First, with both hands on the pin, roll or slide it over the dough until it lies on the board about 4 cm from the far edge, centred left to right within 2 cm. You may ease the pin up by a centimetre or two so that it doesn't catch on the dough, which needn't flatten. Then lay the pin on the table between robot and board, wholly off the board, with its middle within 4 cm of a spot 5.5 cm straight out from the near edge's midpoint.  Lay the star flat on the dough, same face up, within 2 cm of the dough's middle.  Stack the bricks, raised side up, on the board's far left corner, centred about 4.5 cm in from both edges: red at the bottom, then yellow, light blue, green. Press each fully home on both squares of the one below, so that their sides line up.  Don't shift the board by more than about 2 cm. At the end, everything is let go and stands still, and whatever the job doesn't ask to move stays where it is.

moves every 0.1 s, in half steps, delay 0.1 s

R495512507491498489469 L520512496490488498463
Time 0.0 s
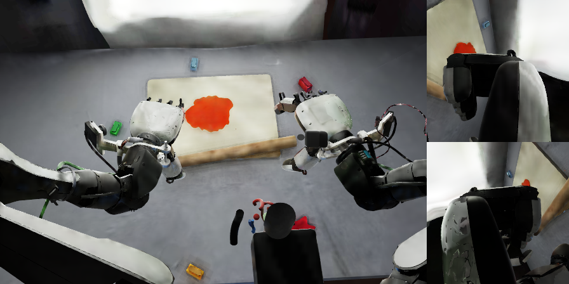C563 R540724365417555510510533406094 L482731363518597516500484599097

R493526514483498480469 L542524493479476494463
R486526520479498479481 L557536490475472487477
R483520523482498482500 L560540490480478486500
R479508513485498492500 L542532493487488490500
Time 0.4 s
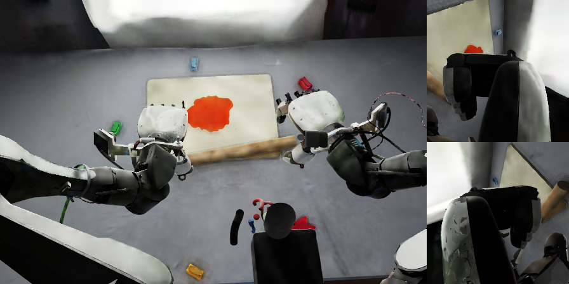C563 R541731368428569502516519403062 L488737362518598505483498599059

R479510513485498492500 L523514499495494494500
R485516513485498486500 L510502502
R484516512485498489500 L504498502
R481512506489498496500
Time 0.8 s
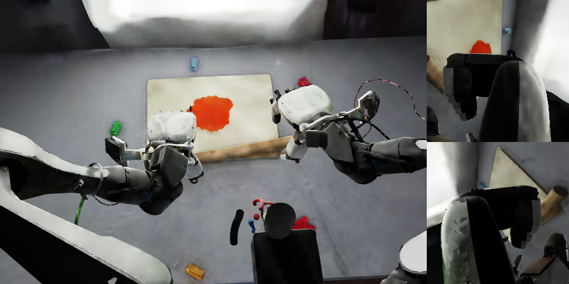C563 R539735370435576494518508402062 L490739361520598503481501598059

R484512503492498497500
R490512503493498495500
R491512502493500495500
R491512502495500497500
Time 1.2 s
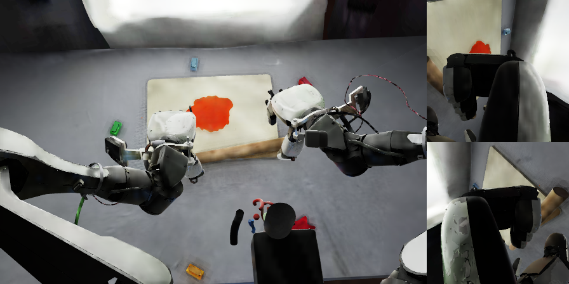C563 R538737371438578490519502402062 L490739362520598504481500598059

R492512499495498497500
R494508500
R494502500
hold
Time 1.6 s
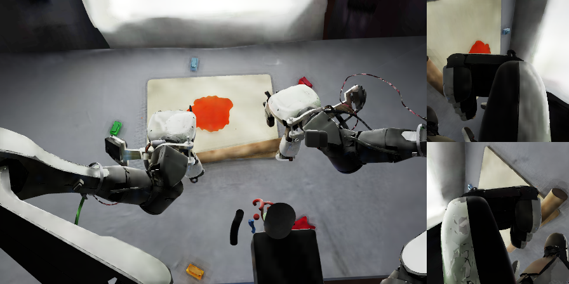C563 R538739371440579488519500402062 L490739362520598504481500598059

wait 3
R493514501 L494514500
R490526501 L492526499
R489528499 L487530498
R493528495 L490528498
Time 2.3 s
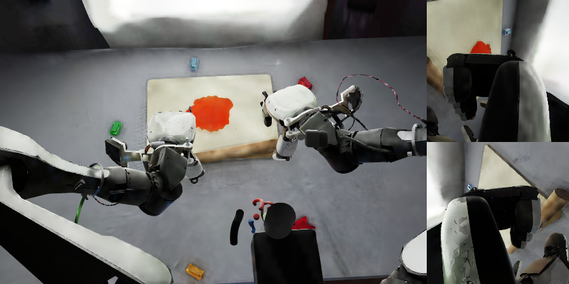C563 R536741372439578488519500402062 L490742362521598504480501598059

R497524497 L494524500
R500522497 L497522500
R503522497 L497520497
R503520497 L497518497
